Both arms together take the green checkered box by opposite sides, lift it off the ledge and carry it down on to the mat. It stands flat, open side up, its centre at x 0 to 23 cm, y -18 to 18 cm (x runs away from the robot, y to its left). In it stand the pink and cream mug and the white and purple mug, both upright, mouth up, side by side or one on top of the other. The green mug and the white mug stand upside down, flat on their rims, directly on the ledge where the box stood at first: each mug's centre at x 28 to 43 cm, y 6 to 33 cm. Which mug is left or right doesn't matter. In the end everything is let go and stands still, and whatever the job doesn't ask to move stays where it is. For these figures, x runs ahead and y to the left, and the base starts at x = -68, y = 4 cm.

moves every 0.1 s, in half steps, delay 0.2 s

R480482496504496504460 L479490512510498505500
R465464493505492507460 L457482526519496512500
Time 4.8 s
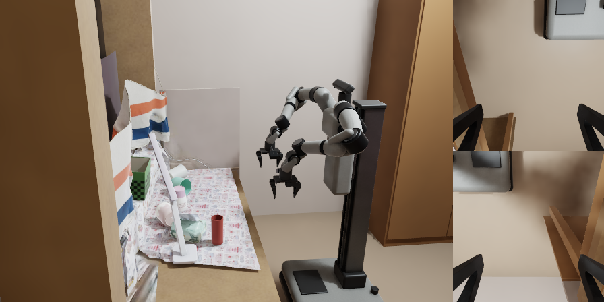C520 R557707751500600498401500489089e604620812 L566710665500600501600499508090e623623613

R449450487507490511470 L441474532523494516500
R443448488507490513490 L447480533525492512500e492498501
R451456487505490511500e482466478 L455484530521494512500e490492503
R453456487507490509500e484462476 L448478523519494514500
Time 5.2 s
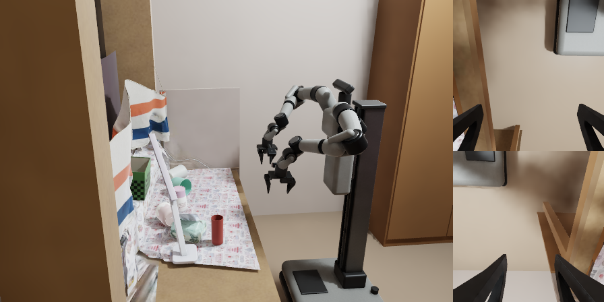C520 R551700750496600502401496484045e602618811 L558706670492599514599506511090e623623613

R451450487507490509500 L446476537525496514500
R455454484505488509500 L445478531523496514500
R449454487507488511500 L455486530521494512500
R447452487509488511500 L451484531525492512500e485508505
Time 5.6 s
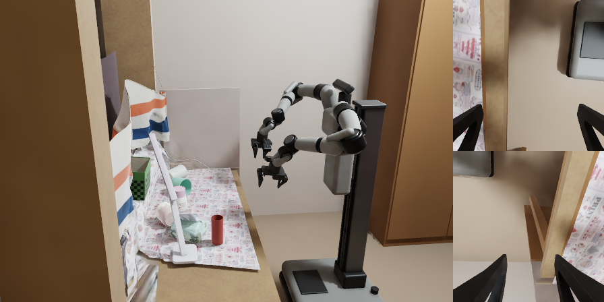C520 R542691747489599506403491478045e599613807 L547700675482595527598514516090e621623613

R449452487507488511500 L453482530523494512500e485506505
R451452487509486511500 L454480524521492512500
R449452489511484511500 L455480532525492514500
R455456488509484509500 L459488526523492512500
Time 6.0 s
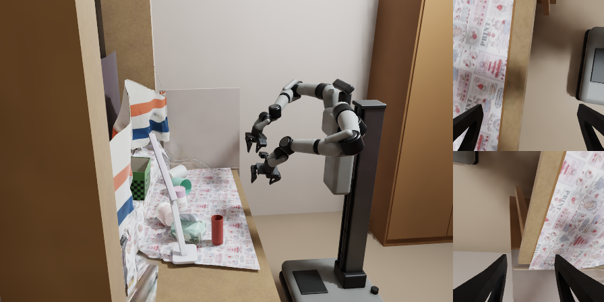C520 R532682746482598510406485469045e597610804 L539697680472588540595519523090e620625613

R453454487509482511500 L465494525525490510500
R449452489513476511500 L457486526529488513500
R463464490509484509500 L470492517519490508500
R469468493509482507500 L474496516519490508500
